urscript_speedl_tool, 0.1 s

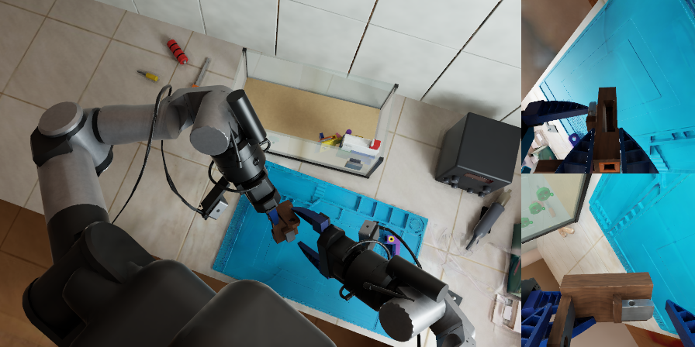R 80 930 138, -61 56 56, 18 79 -59, 99. L 26 926 166, 37 80 -48, -43 60 67, 20. Camera 1055, 0 96 27, 100 0 0

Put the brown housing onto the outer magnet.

speedl(in_tool([0.008, -0.002, 0.024, -0.05, 0.08, -0.05]), a=5) # right
rq_move(9) # right
speedl(in_tool([0.000, 0.000, 0.000, 0.00, 0.00, 0.00]), a=5) # left
rq_move(255) # left
